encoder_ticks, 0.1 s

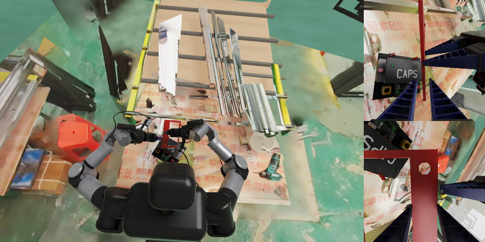R joints -56 -37 39 -91 -80 60 124, 440 55 243, 10 70 -70, -28 70 66, 46. L joints -35 60 -26 -109 89 57 68, 406 90 250, 28 -69 -67, -34 -72 61, 23. Camera 10 -49 1379, 42 1 -91, 5 -100 1
1415,1627,2492,1009,1142,2732,3456,46,1644,2731,1747,810,3066,2699,2827,23

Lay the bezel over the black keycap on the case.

1415,1627,2492,1009,1142,2732,3456,33,1639,2718,1742,826,3069,2700,2833,22
